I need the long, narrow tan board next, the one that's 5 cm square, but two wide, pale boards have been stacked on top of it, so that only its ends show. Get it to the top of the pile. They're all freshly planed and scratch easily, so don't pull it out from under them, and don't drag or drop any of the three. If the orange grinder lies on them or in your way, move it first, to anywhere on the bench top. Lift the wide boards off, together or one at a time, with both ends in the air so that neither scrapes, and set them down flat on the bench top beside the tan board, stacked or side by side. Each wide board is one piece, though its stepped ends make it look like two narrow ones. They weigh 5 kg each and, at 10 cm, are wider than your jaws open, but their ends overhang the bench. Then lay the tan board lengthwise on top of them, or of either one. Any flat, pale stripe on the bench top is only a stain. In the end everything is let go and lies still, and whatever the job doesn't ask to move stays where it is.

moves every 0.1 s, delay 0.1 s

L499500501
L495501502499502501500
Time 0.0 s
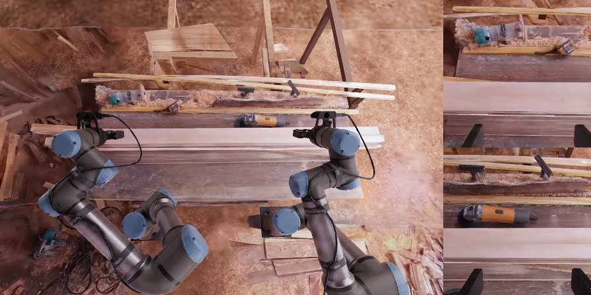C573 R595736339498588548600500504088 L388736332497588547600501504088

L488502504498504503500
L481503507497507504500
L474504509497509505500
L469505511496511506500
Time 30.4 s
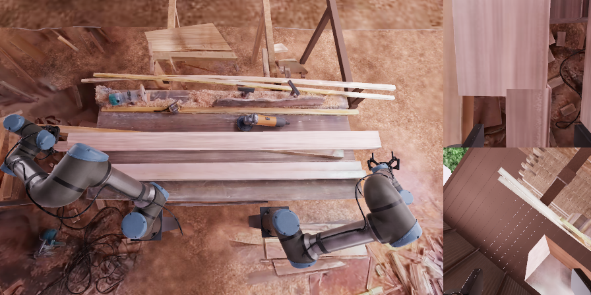C573 R735819345510500600429570507087 L283815341500600500504500400087

R500502499495500442500 L501504500
R501502499495500441500 L501504500
R495503501497500463494 L501505500500500499494
R489504503499500485494 L501506500500500499494
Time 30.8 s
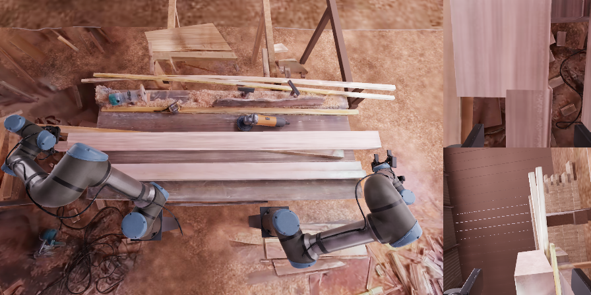C573 R735819345509500600494600501087 L283816341500600500504500400087

R484504505500500501494 L501507500500500499494
R489501504 L500505500
R490501505500500500494 L501505499
R490501507500500500494 L501505499
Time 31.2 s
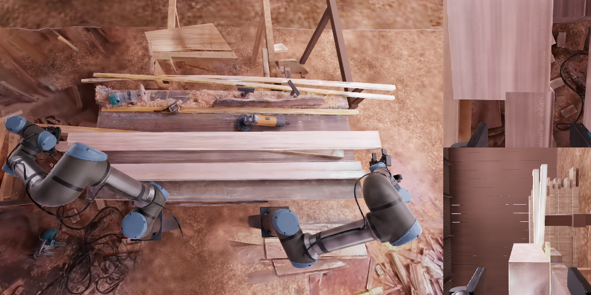C573 R731820347509500600500600500081 L283818341500600500504500400081

R487502510500500500494 L501506500
R492501506 L501504500
R496501509 L501504500500500500495
R500500512 L501504500500500500495
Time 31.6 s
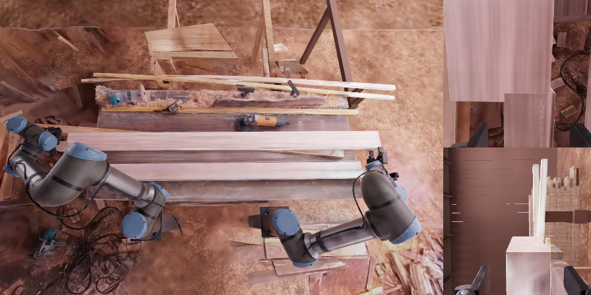C573 R727820350509500600500600500076 L283819341500600500504500400081

R501501516 L501505500500500500495
R501502514 L501505500
R501503513 L501508500
R501502512 L501510500
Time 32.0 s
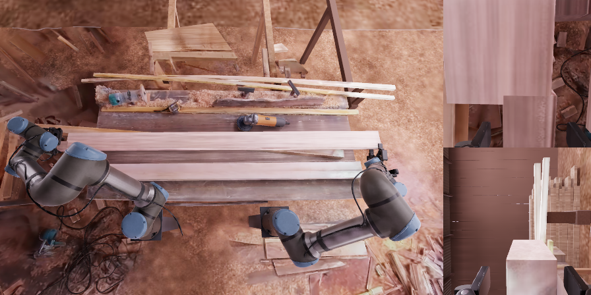C573 R728820355509500600500600500076 L283821341500600501504501400076

R501502511 L501512500
R501502508 L501509500
R500503507500501501495 L501508500
R500503507500501501495 L501508500
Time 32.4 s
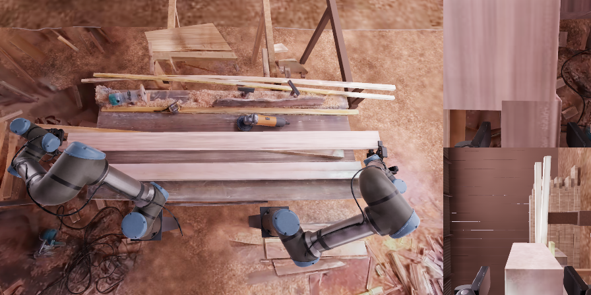C573 R728820358509500600500600500076 L282824341500600501504501400076

R500502505500500500495 L501506500
R500502502500500500460 L501503500500500500460
R500502499500500500460 L501499500500500500460
R500503498500500501460 L501499500500500500460
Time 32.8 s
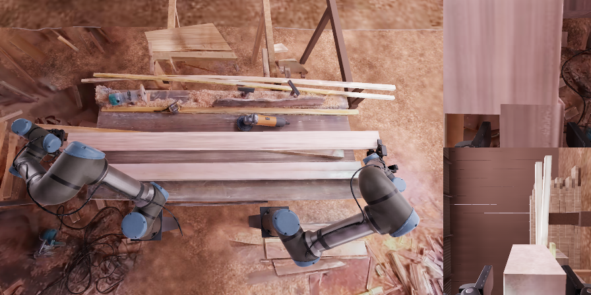C573 R728820360510499600500600501062 L283826341500600501504501400068

R500501498500500500460 L501499500500500500460
R500500500 L500500500
hold
hold
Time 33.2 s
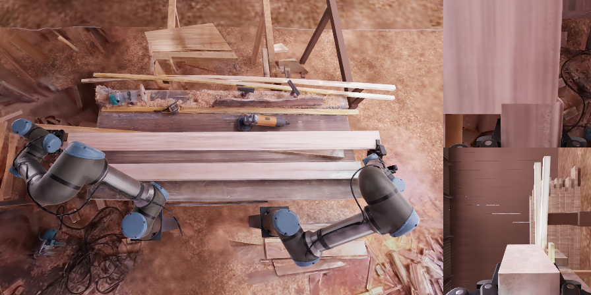C573 R728820360510499600500600501047 L283826341500600500504500400049

R500500499500500500514 L501499500500500500514
R500500498 L501498499
L501498499
R500500498500500500496 L501498499500500500495
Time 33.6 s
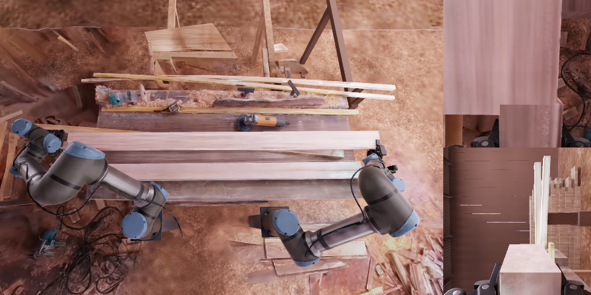C573 R728820360510499600500600501055 L283826341500600500504500400058

R500501499500500500486 L501499499500500500486
R500501499500500500486 L501499499500500500486
hold
hold
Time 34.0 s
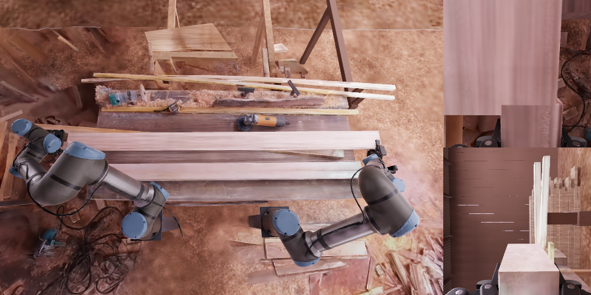C573 R728821359510500600500600500047 L283825341500600500504500400049

hold
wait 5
R500500500500500500528 L500499499500500500528
R500500500500500500528 L500499499500500500528
R500500500500500500527 L500499500500500500527
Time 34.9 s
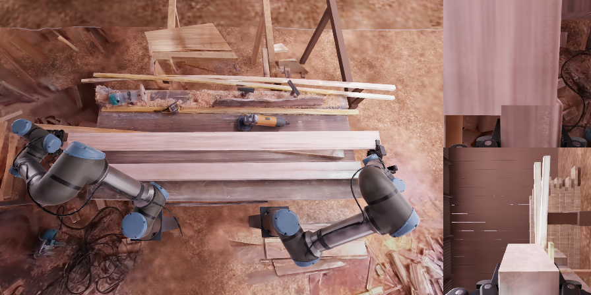C573 R728820359510499600500600501053 L283825341500600500504500400055

R499500500500500500515 L500500501500500500514
hold
hold
hold
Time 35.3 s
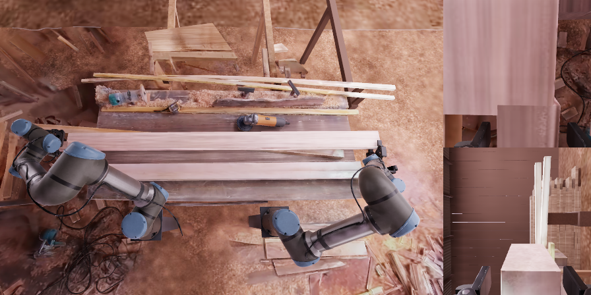C573 R728820359510499600500600501074 L283825340500600500504500400077

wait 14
R500500494500500500510 L500497500500500500506
R500500488500500500510 L500494500500500500506
R499500483500500500510 L501491499500500500506
R499500483 L500489500
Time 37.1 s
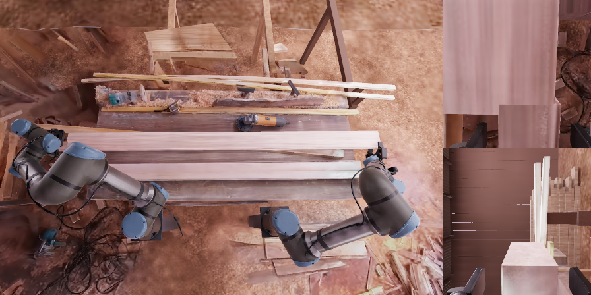C573 R728820357510499600500600501084 L283824341501600500504500400082

R499500484 L500489500
R500500485 L499490500
R500500486 L500491500
R500500487 L500492500
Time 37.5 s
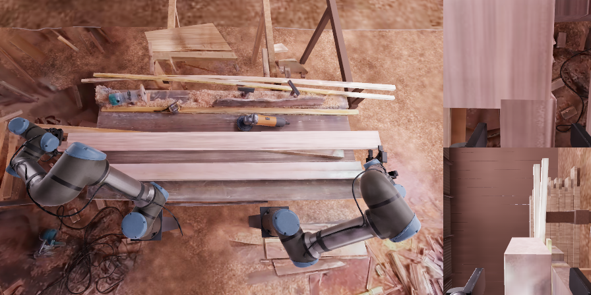C573 R727821351510499600500600501084 L283822341500600500504500400082

R503500491 L500492500500500500505
R506499494 L500492500500500500505
R509499496 L500492500500500500505
R508501496 L500493500
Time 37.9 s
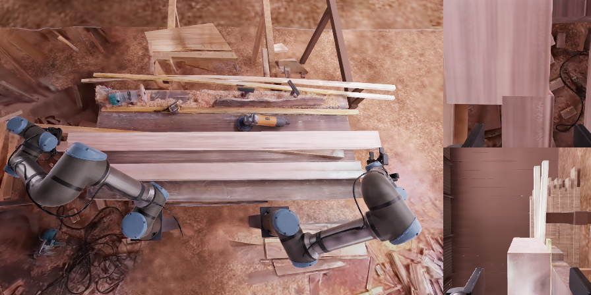C573 R728820348510499600501600501084 L283819341501600500504500400087

R507502497 L500493501
R506502497 L500494501
R506501497 L500494500
R506501497 L500495500
